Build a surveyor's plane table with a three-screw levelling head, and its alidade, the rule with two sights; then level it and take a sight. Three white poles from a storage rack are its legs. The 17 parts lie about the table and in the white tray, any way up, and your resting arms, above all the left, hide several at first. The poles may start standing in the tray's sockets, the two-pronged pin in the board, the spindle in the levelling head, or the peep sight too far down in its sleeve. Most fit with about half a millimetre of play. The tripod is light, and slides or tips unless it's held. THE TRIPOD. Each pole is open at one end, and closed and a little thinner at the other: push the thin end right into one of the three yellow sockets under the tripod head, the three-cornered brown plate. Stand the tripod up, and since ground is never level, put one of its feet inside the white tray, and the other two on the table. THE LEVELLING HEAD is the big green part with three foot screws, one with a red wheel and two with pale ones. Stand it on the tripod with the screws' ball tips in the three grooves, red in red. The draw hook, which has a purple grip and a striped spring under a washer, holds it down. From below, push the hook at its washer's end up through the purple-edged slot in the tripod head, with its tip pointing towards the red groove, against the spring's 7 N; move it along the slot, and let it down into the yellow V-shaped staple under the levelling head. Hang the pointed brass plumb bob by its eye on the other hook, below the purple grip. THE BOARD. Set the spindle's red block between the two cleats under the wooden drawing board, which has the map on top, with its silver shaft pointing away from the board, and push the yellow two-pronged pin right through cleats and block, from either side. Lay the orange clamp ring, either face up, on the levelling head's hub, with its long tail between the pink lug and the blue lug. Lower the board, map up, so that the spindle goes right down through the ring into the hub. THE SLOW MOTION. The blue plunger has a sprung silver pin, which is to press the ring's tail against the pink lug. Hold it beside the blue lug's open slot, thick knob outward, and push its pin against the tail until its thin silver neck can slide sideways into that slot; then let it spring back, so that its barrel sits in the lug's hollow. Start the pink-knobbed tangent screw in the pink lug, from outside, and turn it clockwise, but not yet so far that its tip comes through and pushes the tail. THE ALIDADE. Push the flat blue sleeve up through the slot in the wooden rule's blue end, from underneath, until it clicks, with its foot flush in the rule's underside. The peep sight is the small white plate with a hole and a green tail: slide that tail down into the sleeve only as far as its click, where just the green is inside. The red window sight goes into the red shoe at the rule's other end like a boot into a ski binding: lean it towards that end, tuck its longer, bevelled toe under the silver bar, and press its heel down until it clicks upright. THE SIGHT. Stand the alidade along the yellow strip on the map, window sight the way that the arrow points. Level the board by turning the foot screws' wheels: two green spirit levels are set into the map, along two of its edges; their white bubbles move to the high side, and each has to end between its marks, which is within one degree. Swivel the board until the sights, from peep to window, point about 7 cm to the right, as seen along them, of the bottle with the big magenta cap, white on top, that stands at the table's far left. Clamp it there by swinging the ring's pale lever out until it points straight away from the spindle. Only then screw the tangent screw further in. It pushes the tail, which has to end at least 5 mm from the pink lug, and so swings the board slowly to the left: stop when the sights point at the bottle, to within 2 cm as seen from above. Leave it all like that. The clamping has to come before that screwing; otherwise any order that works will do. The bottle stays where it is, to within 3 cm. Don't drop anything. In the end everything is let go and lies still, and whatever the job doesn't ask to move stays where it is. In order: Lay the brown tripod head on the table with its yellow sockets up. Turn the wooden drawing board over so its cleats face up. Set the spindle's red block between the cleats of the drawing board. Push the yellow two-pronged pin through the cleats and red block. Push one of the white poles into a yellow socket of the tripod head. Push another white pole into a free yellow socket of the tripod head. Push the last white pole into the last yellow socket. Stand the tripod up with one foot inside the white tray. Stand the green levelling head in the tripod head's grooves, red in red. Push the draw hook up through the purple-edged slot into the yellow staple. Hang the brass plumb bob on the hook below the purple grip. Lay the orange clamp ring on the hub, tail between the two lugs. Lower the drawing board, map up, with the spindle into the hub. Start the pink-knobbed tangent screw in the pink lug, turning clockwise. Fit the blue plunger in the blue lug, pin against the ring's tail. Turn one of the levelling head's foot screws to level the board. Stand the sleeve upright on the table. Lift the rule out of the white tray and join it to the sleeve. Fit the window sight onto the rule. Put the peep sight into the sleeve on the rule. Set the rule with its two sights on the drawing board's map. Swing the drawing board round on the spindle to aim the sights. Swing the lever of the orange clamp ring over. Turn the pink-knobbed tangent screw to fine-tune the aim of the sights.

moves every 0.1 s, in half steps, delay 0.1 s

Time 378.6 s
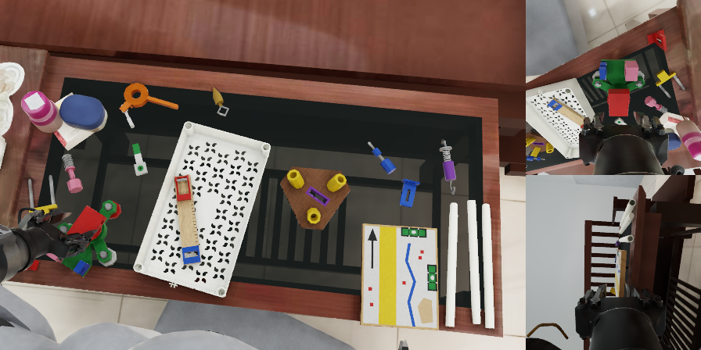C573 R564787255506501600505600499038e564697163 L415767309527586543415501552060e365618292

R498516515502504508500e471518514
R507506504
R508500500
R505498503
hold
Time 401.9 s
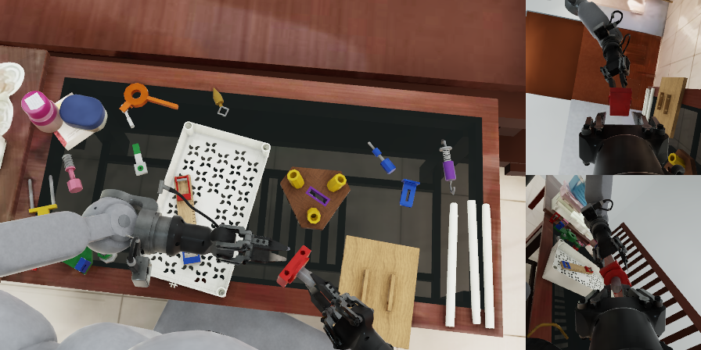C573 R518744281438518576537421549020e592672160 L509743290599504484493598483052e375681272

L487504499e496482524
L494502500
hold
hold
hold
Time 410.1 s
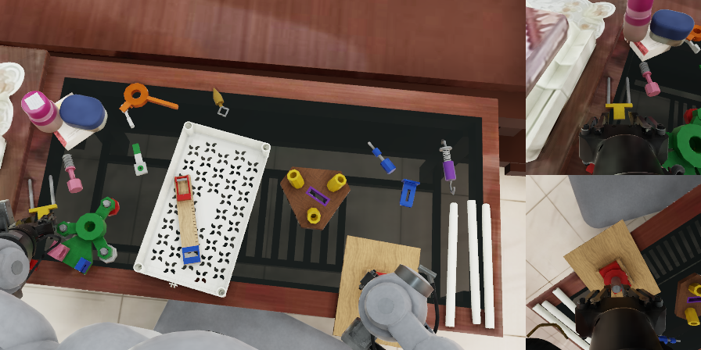C573 R556783280515597519424499565020e593687193 L386794319491587548598500520038e359645278

hold
L502500500500500500462
L500500500500500500462
L500500500500500500476
L500500500500500500480
L500500498500500500480
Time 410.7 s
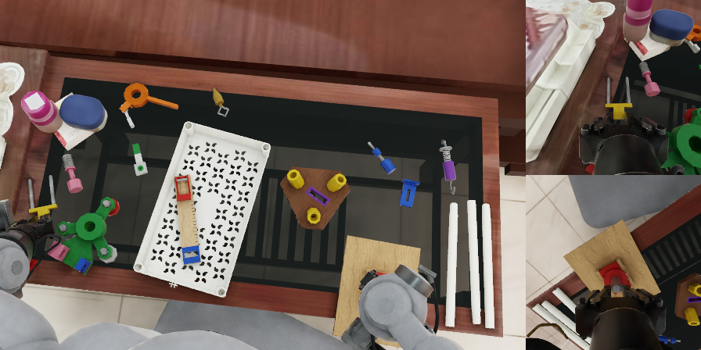C573 R556783280515597519424499565020e593687193 L386794319491587548598499520021e359644278

L500500498500500500480
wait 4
L504468493
L511438487
L540430512494514501490
L572438537488526503490
L601432538488544503490
L619432513485560504490
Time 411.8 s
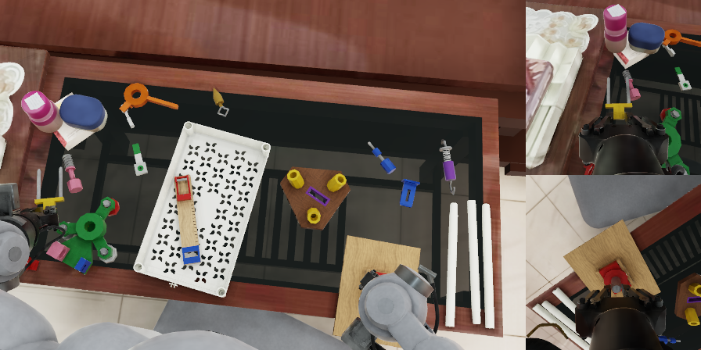C573 R556783280515597519424499565020e593687193 L396781321495590543600503505021e359633282

L622438485484564502490
L623440481488564501490
L622448467487566499490
L627450465491566496490
L623458464495564495490
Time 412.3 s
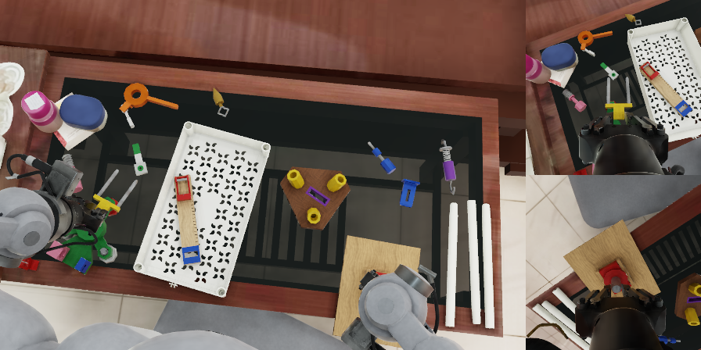C573 R556783280515597519424499565020e593687193 L426767315515595527584502446021e360627284

L630464460496562491490
L629472456498560490490
L630478458499558488490
L631488456500554485490
L628494461503552487490
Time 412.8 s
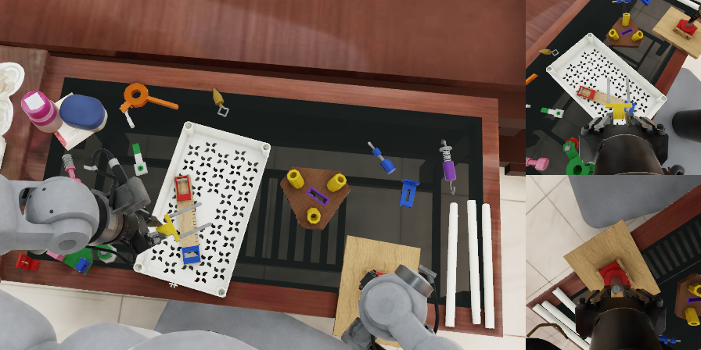C573 R556783280515597519424499565020e593687193 L458760303532594510541495409021e361639284

L629506456503548487490
L629516463505542486490
L621532465503538487490
L618542468503536489490
L613556473504528491490
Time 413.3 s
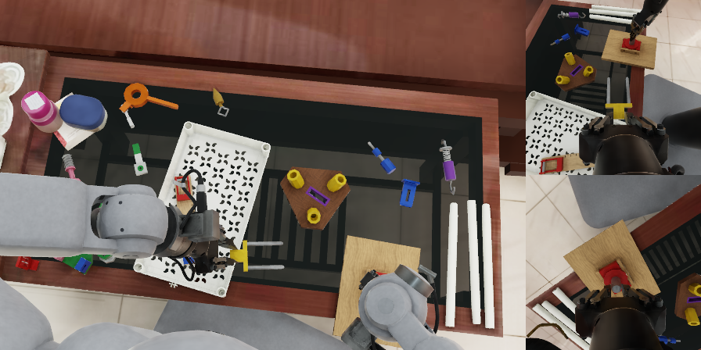C573 R556783280515597519424499565020e593687193 L491764291544589496500496400021e374663292

L611564475504524493490
L602576480503516495490e601568538
L597580485503512495490e604558533
L571574494502508500490
L553564499
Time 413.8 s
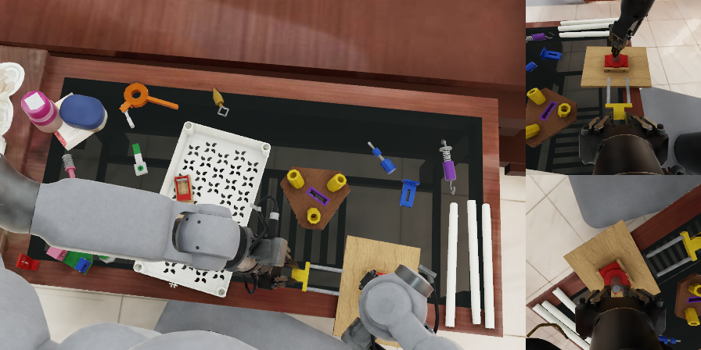C573 R556783280515597519424499565020e593687193 L519781285549586491483499402021e397682300

L540548502
L532534498e545514513
L516518500e526500514
L503506503
L499502504
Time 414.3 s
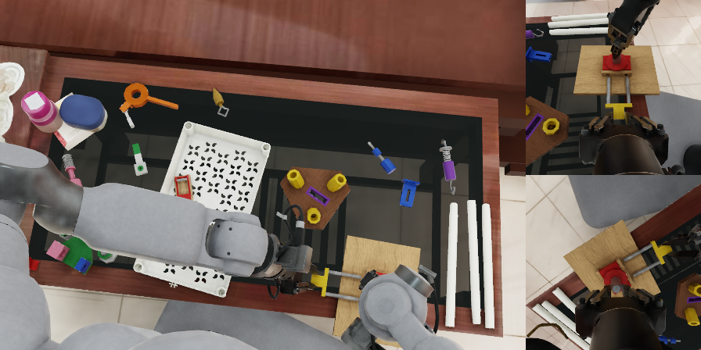C573 R556783280515597519424499565020e593687193 L527790284549587490482499402021e409687302

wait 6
L504498501502500500490
L506498500
L507496496502502501490
L510496498e520490520
L514494497e523488525
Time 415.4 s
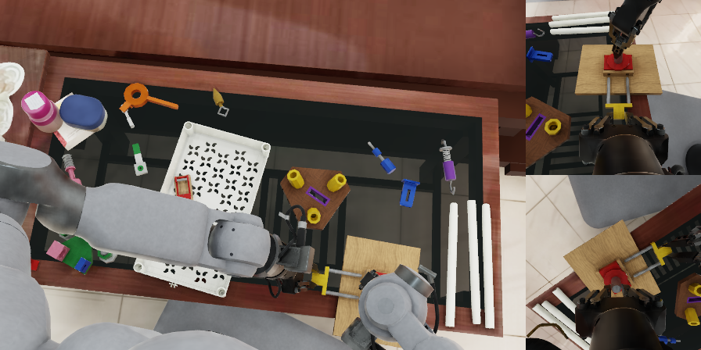C573 R556783280515597519424499565020e593687193 L528790285548587492482500402021e410687302

L510498499
L510500498
L510500498
L512500497e523490519
L514500497e527486524
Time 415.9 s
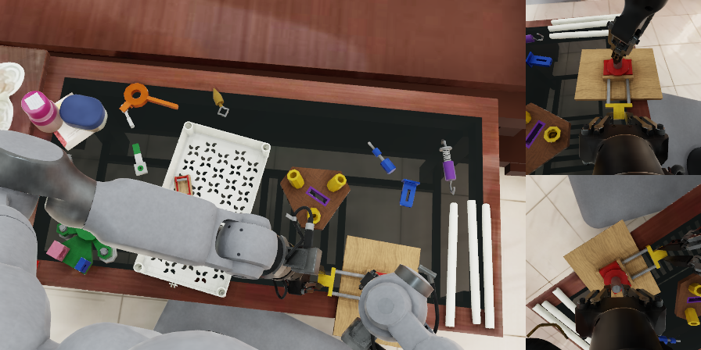C573 R556783280515597519424499565020e593687193 L531790284548587492482500402022e413686305

L518500497
L520500497
L521498495
L521498495e532490519
L523498494e537486524
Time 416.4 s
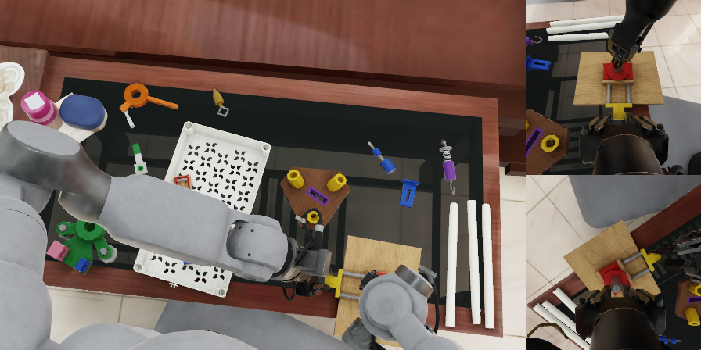C573 R557783280515597519424499565020e593687193 L534790283548587492482500402022e419685308

L522498496
L522498496
L523498494
L525496494e537488517
R496500501 L500500500500500500490
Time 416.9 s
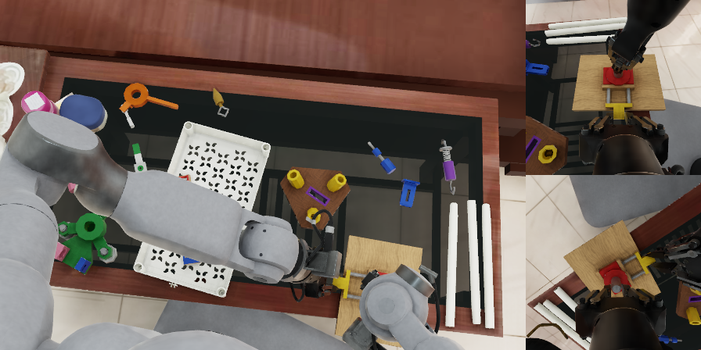C573 R557783280516597519424500565020e593686193 L538790283547588492482500402022e424684311

R492500502 L500500500500500500490
R490500501
R492500500
R492500502
R494500501 Le494508491
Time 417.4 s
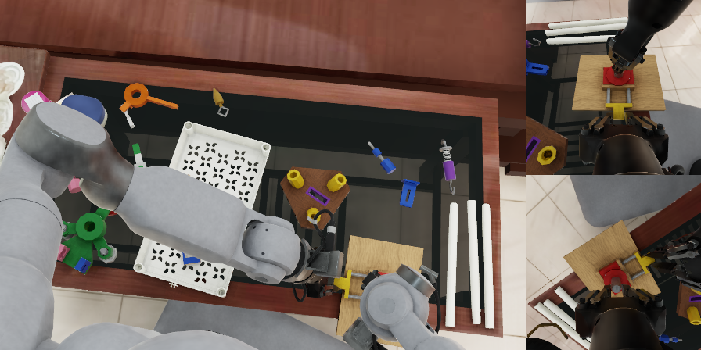C573 R558782280516597519424500565020e593686193 L538790283547588492482500402021e427682313

R494500500
R494500500 L506498499e514488513
R494500500 L508496498e519486516
R494500500 L510498498
R494500500 L514498497
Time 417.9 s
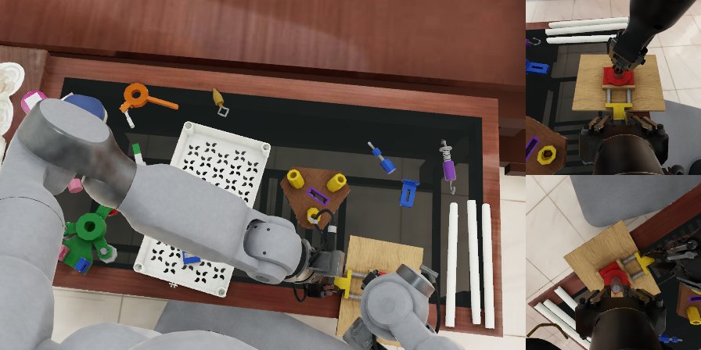C573 R558782280516597519424500565020e593686193 L538790283547588492483500401021e428681314

R494500500 L514496497
R494500500 L512496497
R492502500 L510496498
R492502500 L509496496
R494500500 L512496497
R492500500 L514496497
R492502500 L514496497
R492502500 L512496497
R492502500 L511496495
R492502500 L511496495
R492502500 L512496497
R492502500 L512496497
R492502500 L512496497
R492502500 L511496495
R492502500 L511496495
R492502500 L512496497
R492502500 L512496497
R492502500 L512496497
R492502500 L511496495
R492502500 L511496495
R492502500 L512496497
R492502500 L512496497
R492502500 L512496497
R492502500 L500500500500500500490
R492502500
R492502500 L500498500
R492502500 L498496500
R492502500
R494502500
R496502499
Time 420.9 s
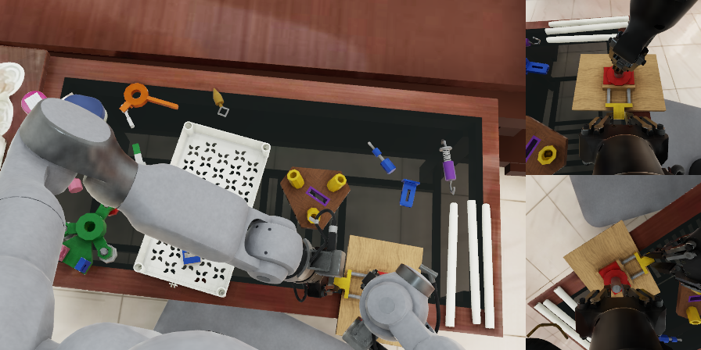C573 R557782281516597519424500565020e593686193 L538791283546588492483500401021e429681314

R496502499
R496502499
R496502499
R496502499
R496502499
R496502499
R496502499
R498502499 L508500498
R498502499 L512500497
R496500499 L515500496e522494507
R498500499 L515500496e522494507
L515500496
R496500499 L514500497
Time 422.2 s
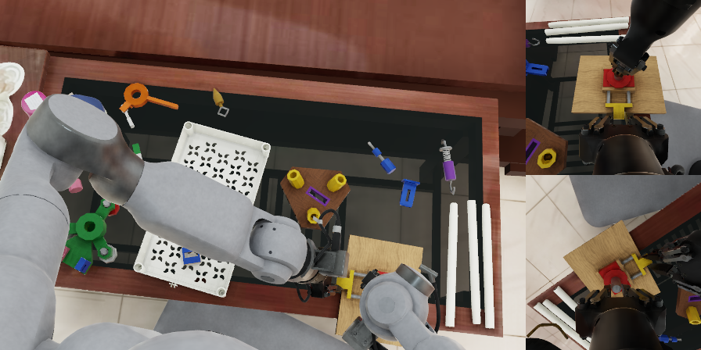C573 R557782281516597519424500565020e593686193 L540790283546589492483500401021e431680315

R496502499 L512500497
R494502500 L510500498
R494500500 L510500498
R494500500 L510500498
R494502500 L510500498
R494502500 L510500498
R494500500 L512500497
R494500500 L512500497
R494502500 L510500498
R493502498 L507500496
R493502498 L509500496
R494502500 L512500497
R494502500 L512500497
R491502498 L512500497
R491500498 L510500498
R492500500 L508500498
R491502498 L507500496
R491502498 L507500496
R491502498 L510500498
R491502498 L512500497
R491502498 L512500497
R491502498 L500500500
R491502498
R491502498 L500500500
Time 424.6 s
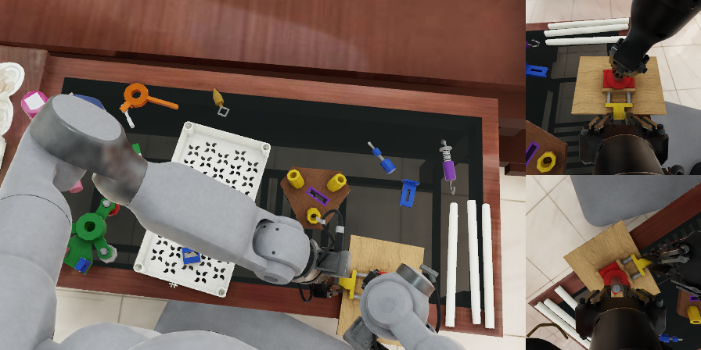C573 R558782281516597519424500565020e593686193 L541790283546589492483500401021e432680315

R491502498
R491502498
R493502498
R493502498
R493502498
R493502498
R493500498
R493500498
R493502498
R493502498
R493502498 L504500499
R493502498 L510500498e523492509
R493502498 L514500497e525494508
R493500498 L514500498
R491502498 L512500497
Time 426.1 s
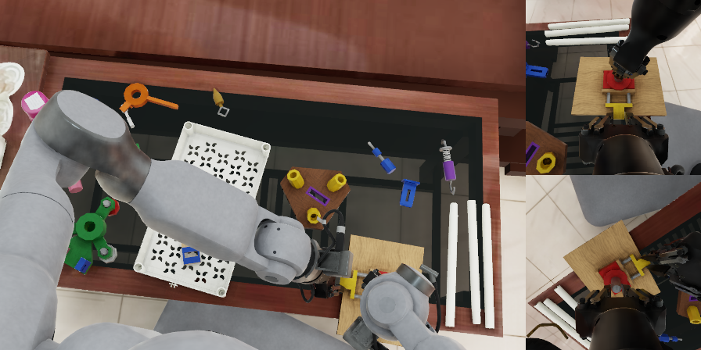C573 R558782281516597519424500565020e593686193 L541790283546589492483500401021e433679316

R489502499 L510500498
R489502499 L508498498
R489502499 L508498498
R489502499 L510500498
R489502499 L510500498
R489502499 L510498498
R489502499 L508498498
R489502499 L508498498
R489502499 L510500498
R489502499 L510500498
R489502499 L510498498
R489502499 L508498498
R489502499 L508498498
R489502499 L510498498
R489502499 L510500498
R489502499 L512500497
R489502499 L500500500
R489502499
R491502498
R491502498 L498500500
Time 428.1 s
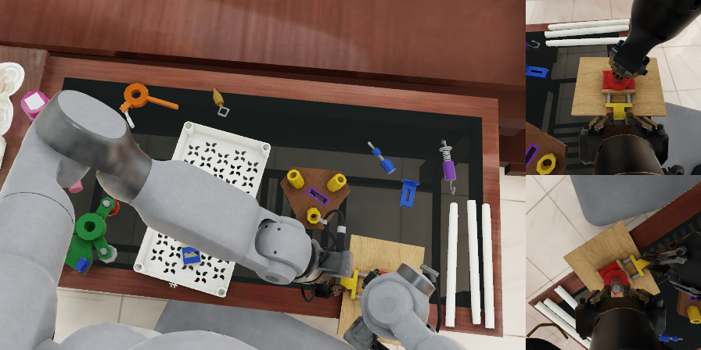C573 R558782281516597519424500565020e593686193 L542791283546588492483500401021e434679316

R491502498 L498498500
R491502498
R491502498
R491502498
R491502498
R491502496
R493502496
R493502498
R493502498
R493502498
R493502498 L500500500
R493502498 L506502499
R493502498 L512502497
R493502498 L515500496e524494506
R493502498 L515500496e524494504
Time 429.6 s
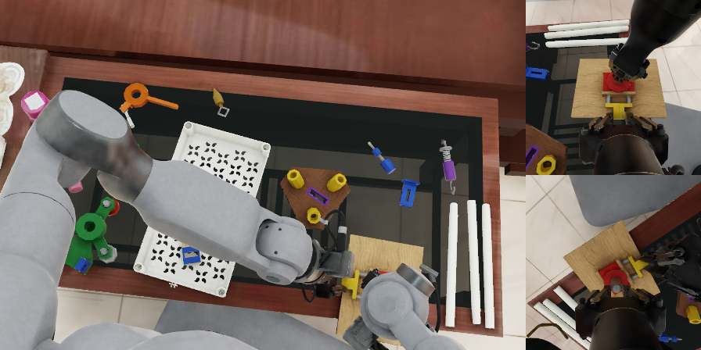C573 R558782281516597519424500565020e593686193 L542790283546588492483500401021e434679317

R493500498 L516502498
R493500498 L515502496
R493502498 L514502497
R491502498 L512502497
R491500498 L510502498
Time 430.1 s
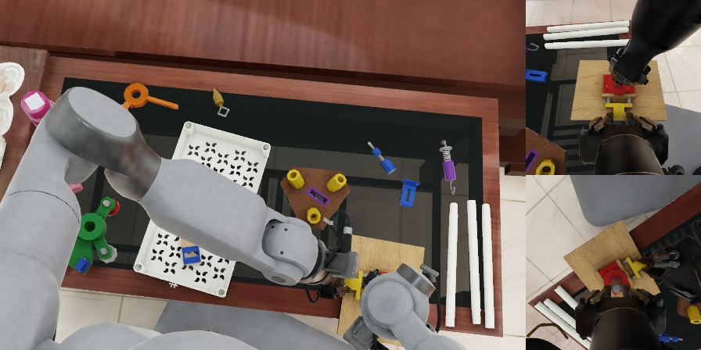C573 R558782281516597519424500565020e593686193 L544790282546589492483500401021e437678317

R491500498 L510500498
R491500498 L510500498
R491500498 L510502498
R491500498 L512502497
R489500499 L512500497
R489502499 L510502498
R489502499 L510502498
R489500499 L512500497
R489500499 L512500497
R489500499 L510502498
R487502499 L510502498
R487502499 L510500498
R487500499 L500500500
R487500499
R487500499 L500500500
R489502499
R489502499
R489500499
R489500499
R489502499
R489502499
R489500499
R489500499
R489500499
R489500499
R489504499
R489508499
R489510499
R489508499
R489504497
R489500497
R489498497
R489498497
R489502499
R489506499
R489510499
R489510499
R489506497
R489502497
R489498497
R489496497 L500498500
R489500499 L498496500
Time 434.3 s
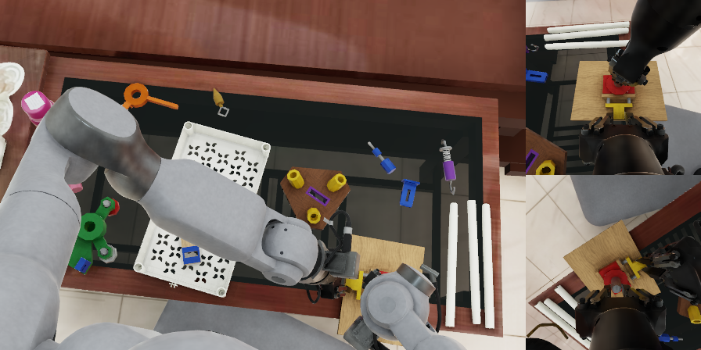C573 R558782281516597519424500565020e593686193 L544790282546588492483500401021e437678317

R491504498 L504496499e519482512
R493508498 L510496499e531480515
R493510498 L515496500
R493510498 L516498498
R495508495 L515498496
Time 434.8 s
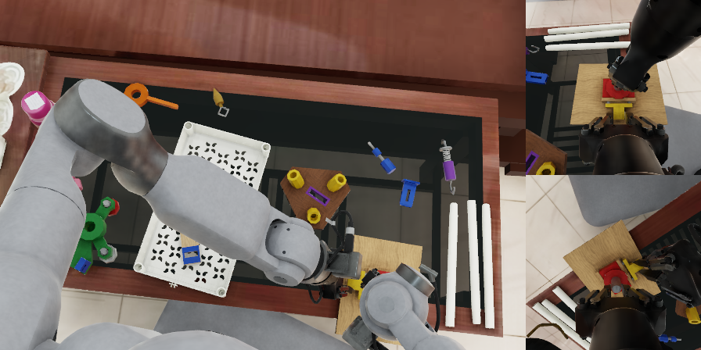C573 R557783281515597519424499565020e593687193 L545790282546588492483500401022e441675319

R497506495 L517498496e531486507
R497502495 L519498495e535484509
R497502495 L523498494
R495498495 L500500500500500500490
R491498496 L500500500
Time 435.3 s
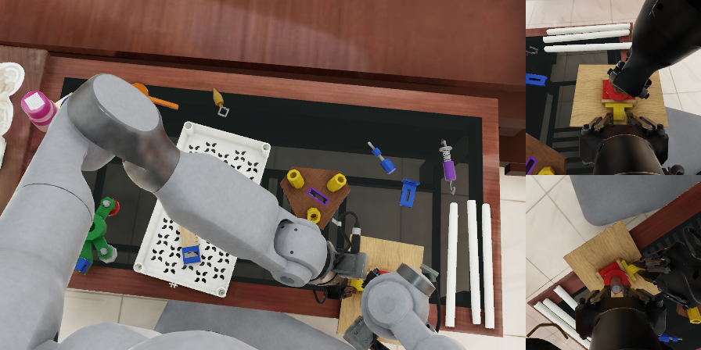C573 R558783281516597519424500565020e593687193 L547790282545589492483500401021e445673320

R495504495
R495508497
R495510497
R495510497500500500514 L504500501500500500514
R495510497500500500514 L504500501500500500514
R495508495500500500511 L502500501500500500511
R510500499 L495504503
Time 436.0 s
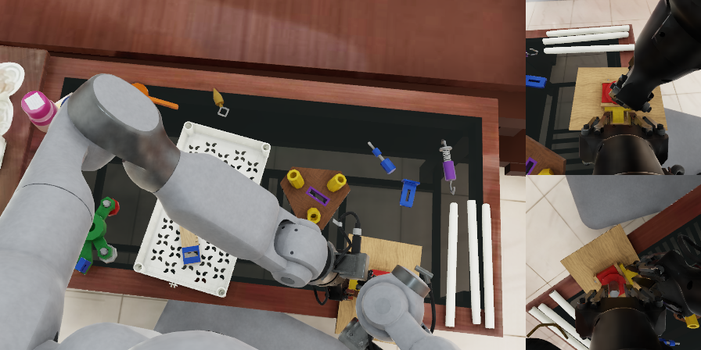C573 R555784281514597519423499564031e593687193 L548789282546589492483500401032e445673320

R512498499 L495504503
R510498499 L495504503
R508498500 L497502503
R504500501
hold
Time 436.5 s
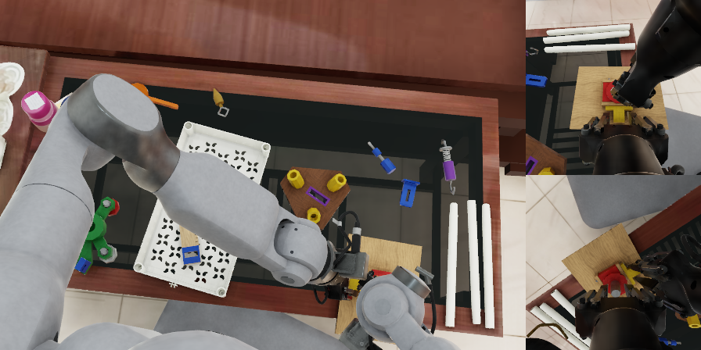C573 R556784280515597519424499565032e593687193 L547790282545589492483500401034e444673321

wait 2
R502460491 L486468502
R499420482500504502500 L474434505
R536410480508518506500 L446430516500494498500
R580420475513530509500 L420444525501490498500e422444526
R608432472515544511500 L394460531500486500500e410442519
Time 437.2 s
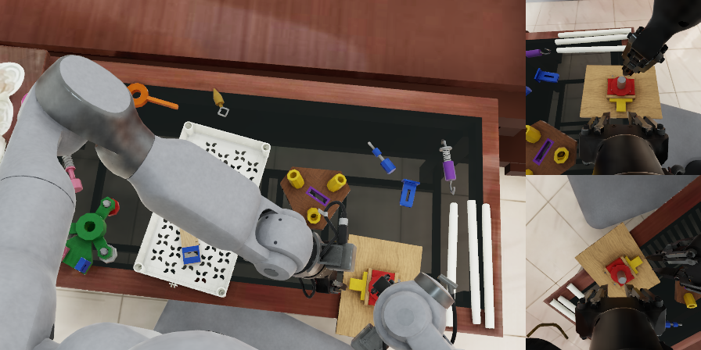C573 R563770276515597520431496572032e598679187 L538780286545589494487500401034e434667324

R606438477516552514500e544392431 L392462530500486500500
R599452483517558518500e533400442 L390466530500482500500
R595460490519560518500 L392464528500482498500
R579476494517560518500 L392462528501482498500
R574486498517562518500 L392462528502480500500
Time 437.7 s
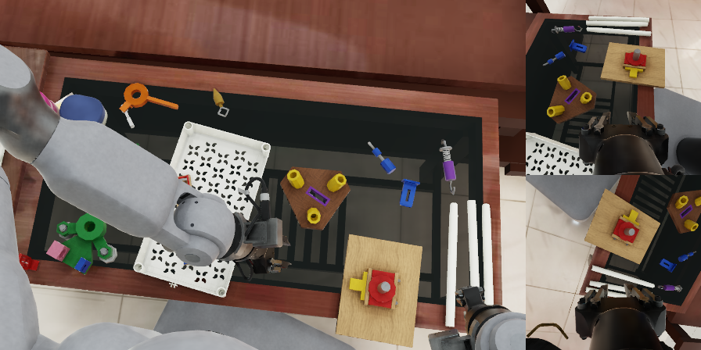C573 R589757271512595528478475594032e607655171 L510771295546589502502501400034e407653323

R563494502518562522500 L393462525500480498500
R559500505516560523500 L394460529500480498500
R552508509514560523500 L392460530501480498500
R544512511514562523500 L396458529501480496500
R535520516515562525500 L392460528500478498500
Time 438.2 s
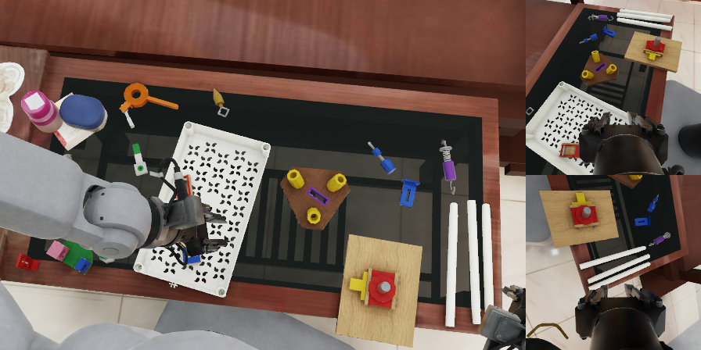C573 R603756273510592537539462584032e607649165 L481761304546588512520502402034e378638308

R528526520515560527500 L393460534501478498500
R521534524516560529500 L394458531503478495500
R513540528516560529500 L393458532503476495500
R500550531514560529500 L394456531501474496500
R491556537512560532500 L395454535502476493500
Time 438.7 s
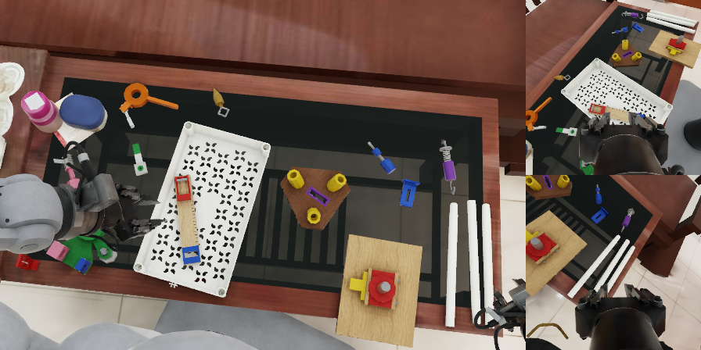C573 R607764280509589544586470542032e599664163 L452751311545587521540502408034e358623277

R472568544513558534500 L400454536504476493500
R464578553514556529500 L396460537505476495500e493446409
R457576542508540523500 L416464526503480495500e501450438
R453566535505526519500 L426472517502484500500
R466548529503520514500e474538529 L446474514501486498500
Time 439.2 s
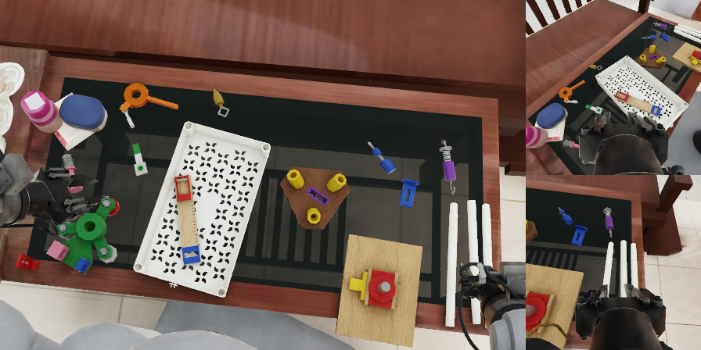C573 R598782291507586550600493497032e586685169 L429741319545583532557501418034e353611252

R470542526504518509500e489524528 L452474512501486496500
R483524515501508504500 L473484507501492498500
R488510501 L488496503
hold
hold
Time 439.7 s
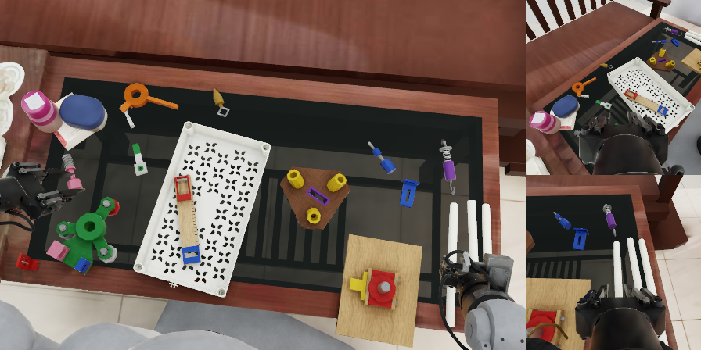C573 R593789295507586551599499487032e582691174 L421737320544582536563500422034e353607244

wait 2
R504508509
R508516516
R508518516
R505516513e524488521
R502508508e531480515
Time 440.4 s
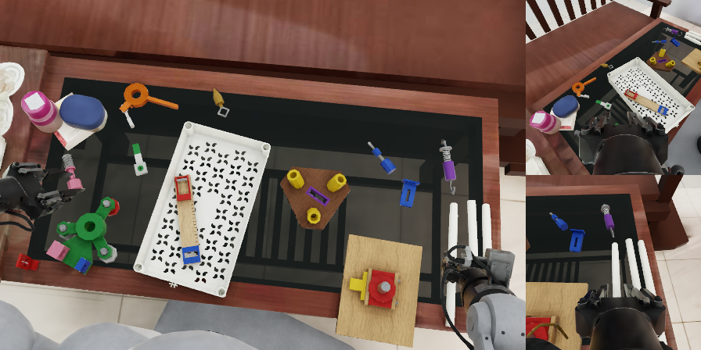C573 R594791298507586551599500487032e583692177 L421737320544582536563500422034e353607244

R505508503
R501512506
R500514508
R500514508e517490516
R500512506e522486515
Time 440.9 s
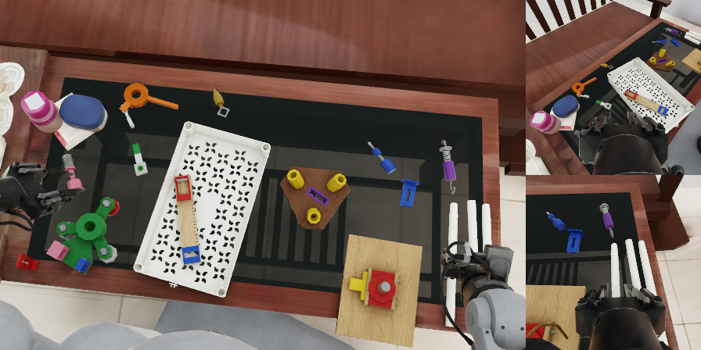C573 R595794300507586551599500487032e586690180 L421737320544582536563500422034e353607244

R504506499
hold
hold
hold
R500502500502500500468
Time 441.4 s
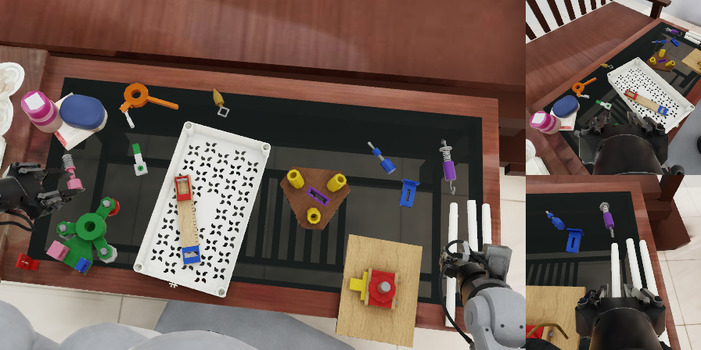C573 R595795300507586551599500487032e589689182 L421737320544582536563500422034e353607244

R500502500502500500468
R499502496500500500480
R499502496498500500485
R500502498500500500485
R500502500500500500485
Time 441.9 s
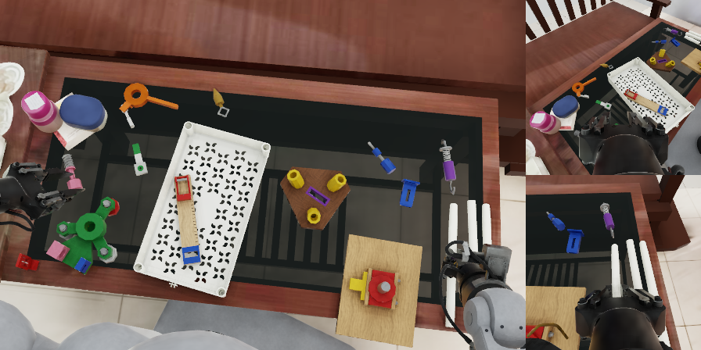C573 R595794300507586551599500487016e589688182 L421737320544582536563500422034e353607244

hold
hold
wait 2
R500462498
R500422498500496500490
R501404512507470486490
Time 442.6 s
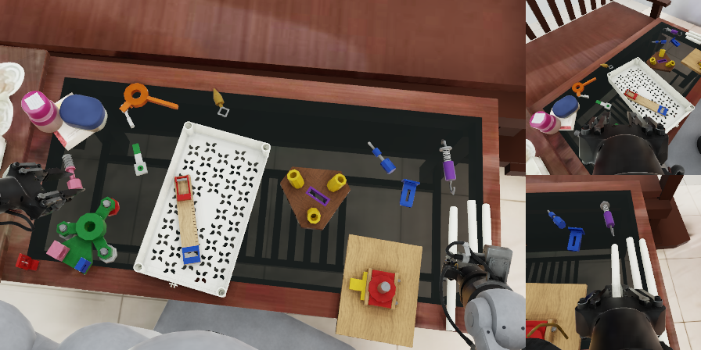C573 R595791298507587549599500488016e590686181 L421737320544582536563500422034e353607244

R498414515508446473490e572414500
R480436511505438470490e567416512
R473442517507438469490
R460450521509440471490
R460454523509440469490
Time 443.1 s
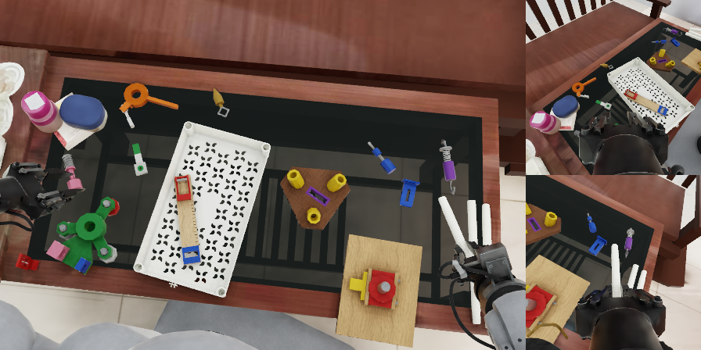C573 R593774300502583555590475534016e603670181 L421737320544582536563500422034e353607244

R453458525509440469490
R451460527509440469490
R448464524508442467490
R447464526512442466490
R441466526512442466490
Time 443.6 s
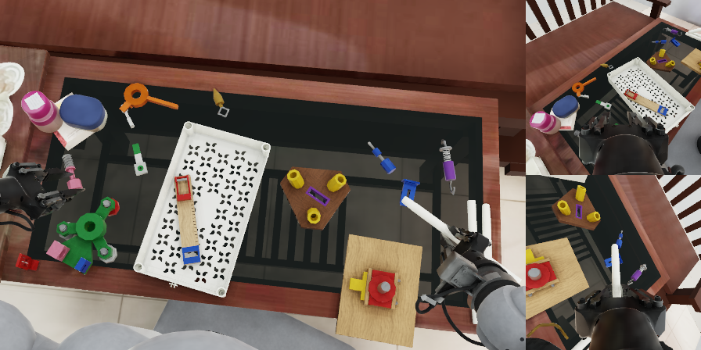C573 R583766306496580560547448571016e608663185 L421737320544582536563500422034e353607244

R442468525510444466490
R437468529512444466490
R436470531513444464490
R433476528513444464490
R431476530513444464490
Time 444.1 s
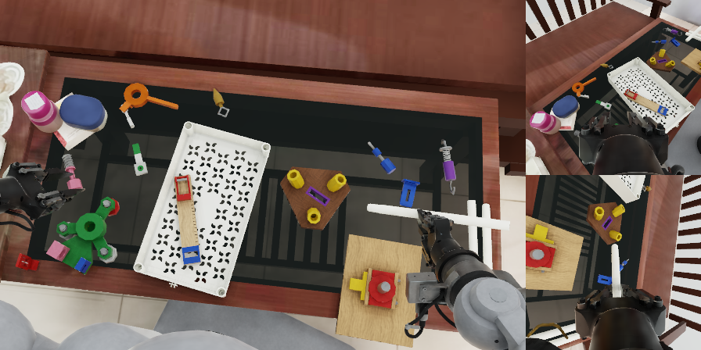C573 R569759313491575565486434574016e610661191 L421737320544582536563500422034e353607244

R431478528513446464490
R429476531515448463490
R427480531515448461490
R426482532516448459490
R424482532516448459490
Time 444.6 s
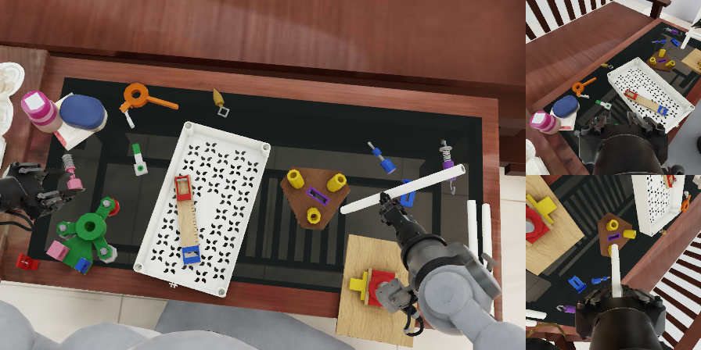C573 R552755320486571569431443544016e610663202 L421737320544582536563500422034e353607244

R421486531516450459490
R421488537518450458490
R420492533518450458490
R421496537520452458490
R417500538520454456490
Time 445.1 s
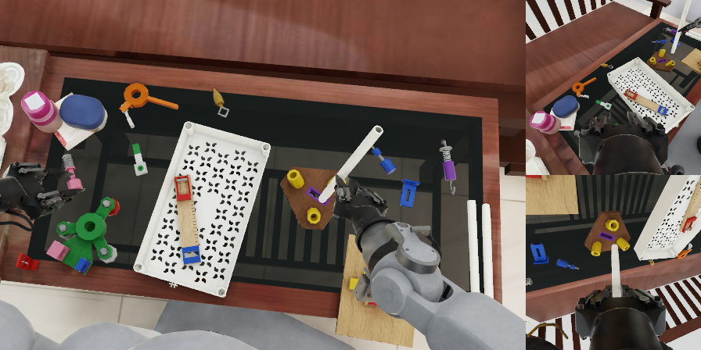C573 R532753329480566572403475497015e606666218 L421737320544582536563500422034e353607244

R412504541520456456490
R408506544520456456490
R419514539517466463490
R430516534513474472490e454518561
R467526517508484483490
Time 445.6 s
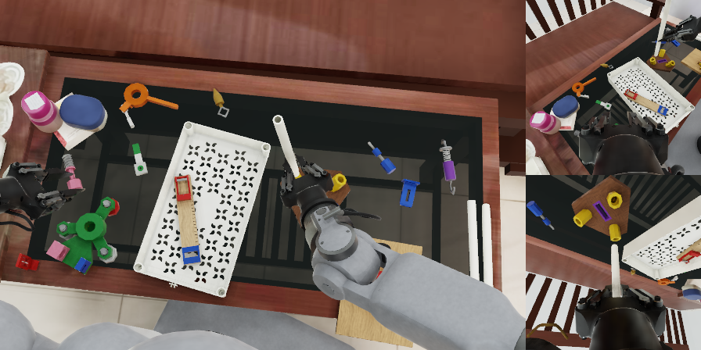C573 R509755339477561575410515460015e597670239 L421737320544582536563500422034e353607244

R495532503504494493490
R507526494
R496504499
R497494503
R497494503
